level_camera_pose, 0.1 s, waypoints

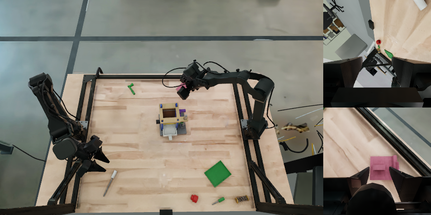R 145 994 588, -39 87 31, 64 2 77, 47. L -237 863 119, 79 44 -42, 2 67 74, 51. Camera 1027, 1 91 42, 100 -1 0
R536748397461587531564502577047 L441716280579544458502567574051

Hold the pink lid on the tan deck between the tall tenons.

R536750398460587531564502577048 L441716280580543459502567574052
